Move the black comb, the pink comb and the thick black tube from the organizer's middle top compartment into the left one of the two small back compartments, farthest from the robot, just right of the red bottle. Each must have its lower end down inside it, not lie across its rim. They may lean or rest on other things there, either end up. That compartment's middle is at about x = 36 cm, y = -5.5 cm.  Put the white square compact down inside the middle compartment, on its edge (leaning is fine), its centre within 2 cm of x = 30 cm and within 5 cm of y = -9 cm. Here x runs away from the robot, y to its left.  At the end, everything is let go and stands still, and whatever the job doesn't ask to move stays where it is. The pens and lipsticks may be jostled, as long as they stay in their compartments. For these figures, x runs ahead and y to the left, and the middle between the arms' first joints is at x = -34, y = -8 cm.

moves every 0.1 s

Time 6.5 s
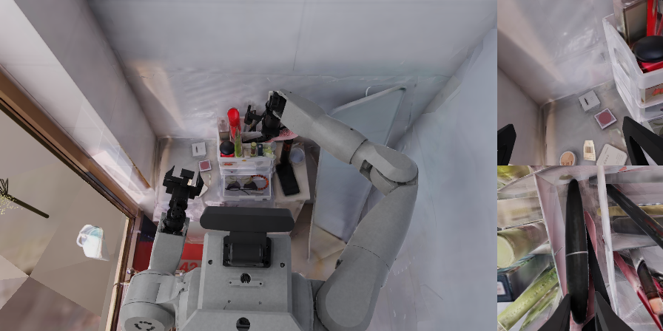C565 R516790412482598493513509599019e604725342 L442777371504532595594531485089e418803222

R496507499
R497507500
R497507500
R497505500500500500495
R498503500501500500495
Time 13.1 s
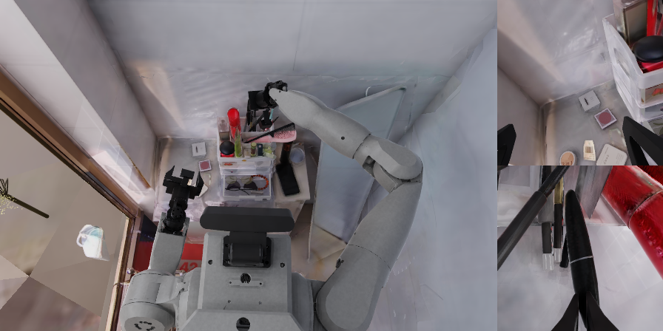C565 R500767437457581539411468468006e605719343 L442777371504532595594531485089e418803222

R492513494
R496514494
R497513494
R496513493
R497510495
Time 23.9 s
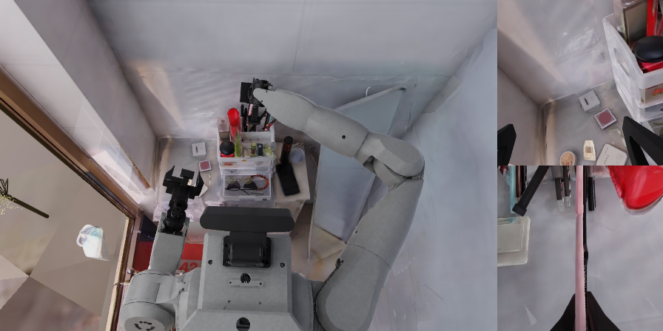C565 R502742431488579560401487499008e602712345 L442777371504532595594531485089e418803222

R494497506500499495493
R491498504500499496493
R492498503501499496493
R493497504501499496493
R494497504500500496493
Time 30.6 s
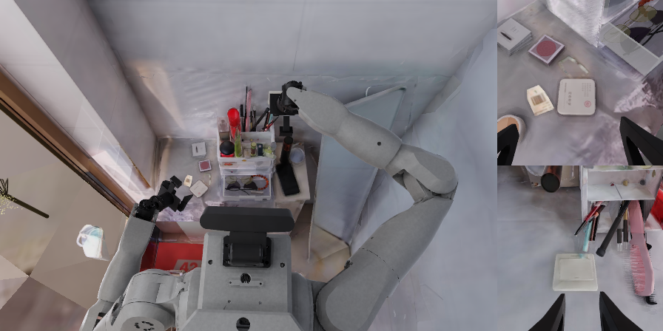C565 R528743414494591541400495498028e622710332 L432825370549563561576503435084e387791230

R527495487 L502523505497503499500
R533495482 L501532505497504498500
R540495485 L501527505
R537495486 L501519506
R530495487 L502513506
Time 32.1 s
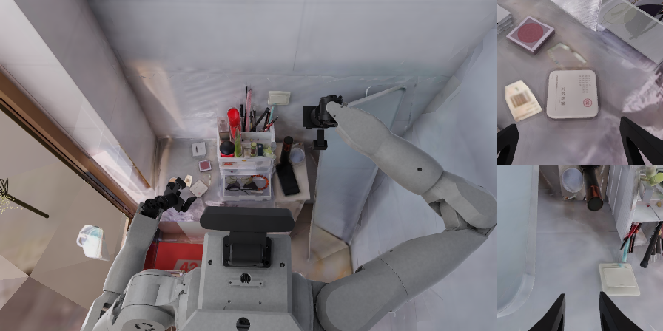C565 R554741401494591541400495497028e640709311 L434839373553564556573500432084e388793235

R503498499
R501498500
R500498500
hold
R500498500
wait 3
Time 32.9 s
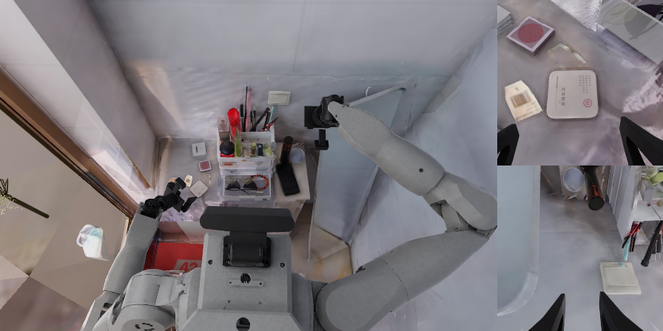C565 R554741400494591541400495497028e641709311 L434839373553564556573500432084e388793235

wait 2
L504510504500501500500
L507519508500502500500
L506516507
L504511507500501500500
L504511506
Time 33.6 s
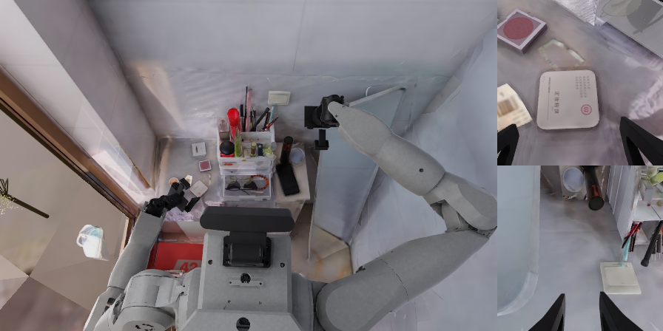C565 R554741400494591541400495497028e641709310 L437846375554564555572500431084e390795238

L503511508
L504510504
L503508503
L502506503
L502506504
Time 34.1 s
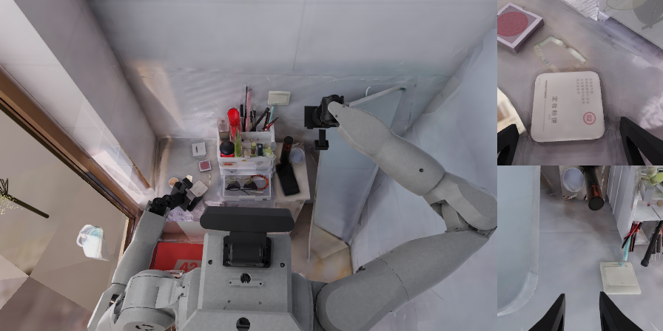C565 R554741400494591541400495497028e641709310 L439851377554564555572500430084e392797241

L502506504
L502507504
L501505502
L500502501500501500494
L499502499499501500494
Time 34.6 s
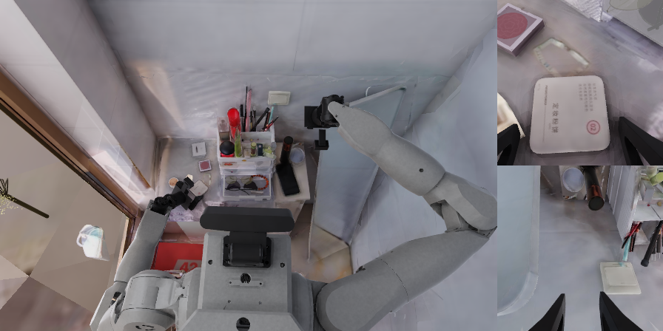C565 R554741400494591541400495497028e641709310 L440852379554563556572500430082e393798243

L499502498499500500488
L499502498499500500488
L499502498499500500488
L499501499499500500488
L500501499499500500489
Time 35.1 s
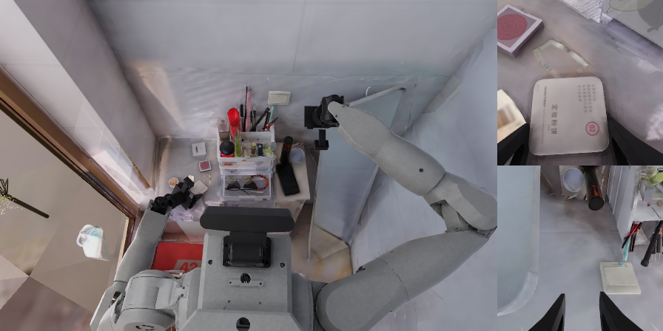C565 R554741400494591541400495497028e641709310 L440852379554563556571500430063e393798243

L500501499500500500491
L500502499500500500494
L500501499500500500494
L500500500500500500504
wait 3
L500487500501500502500
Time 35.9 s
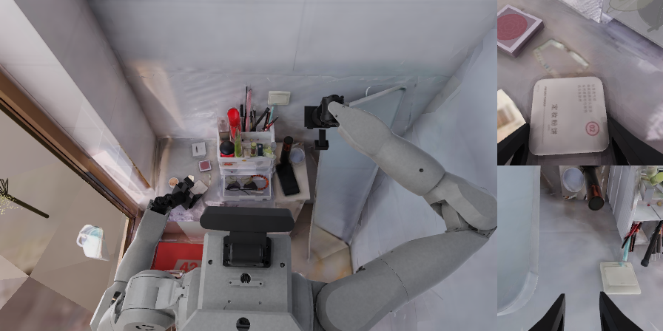C565 R554741400494591541400495497028e641709310 L440852379554563555571500430063e393797243

L500474500503501504500
L505456499506501507500
L508444499508501509500
L514439497509502510500
L518440496510502511500
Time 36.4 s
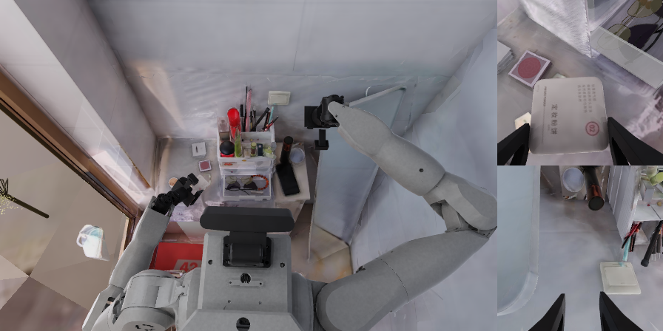C565 R554741400494591541400495497028e641709310 L444831378546565561569517430063e388794240

L519440495510502511500
L519439495509502511500
L520440495509503511500
L519439496510502511500
L518436499511502511500
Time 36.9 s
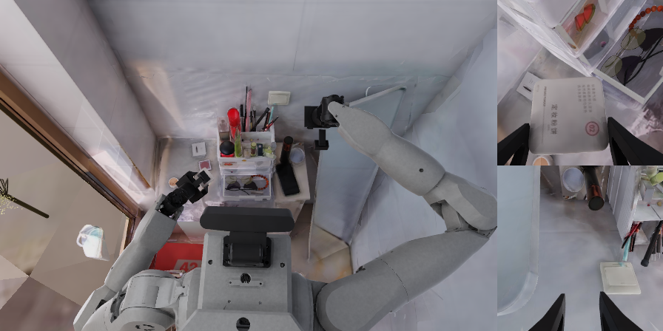C565 R554741400494591541400495497028e641709310 L452807374536564568563537432063e383791242

L519434499511502511500
L518435498511502511500
L518434499512502511500
L521435501511505512500e542530524
L527435501511506512500e555537532
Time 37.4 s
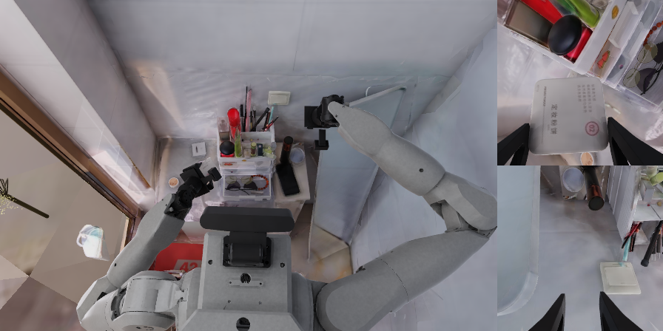C565 R554741400494591541400495497028e641709310 L460780372527560576549559436063e384792254

L534437502510511513500e533520549
L535436505511515515500e510503563
L532446508510517517500e498492567
L530454510509519518500e495487566
L530462511507520518500e499487563
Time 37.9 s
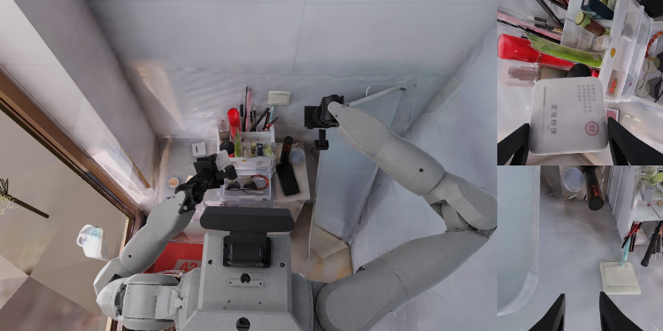C565 R554741400494591541400495497028e641709310 L473765373531558575527571435063e391796271

L530468512506521517500e503488559
L529472513506521517500e506487556
L527477514505521516500e506486553
L525479514504520515500e504483551
L524482515503519514500e503480549
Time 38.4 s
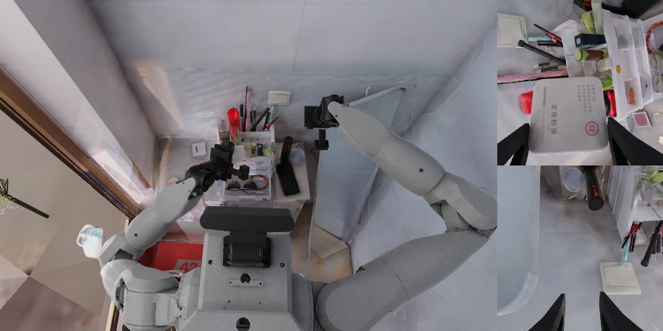C565 R554741400494591541400495497028e641709310 L486756376540564566483576437063e393789295

L524484515503518513500
L523485517502517513500
L523487519502516512500e504473546
L523488521502516512500e504470546
L521491525501516513500e506468546
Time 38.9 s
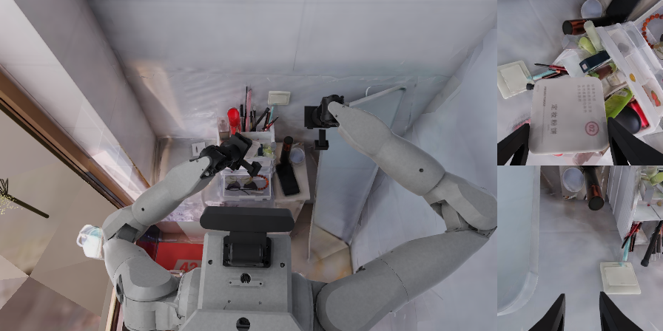C565 R554741400494591541400495497028e641709310 L498755383543572554451569447063e396779315

L521492529500516515500e511467547
L521494534499515515500e515465547
L523496536499514515500e518465546
L517496529500510511500e512469535
L514497530499508510500e513470532
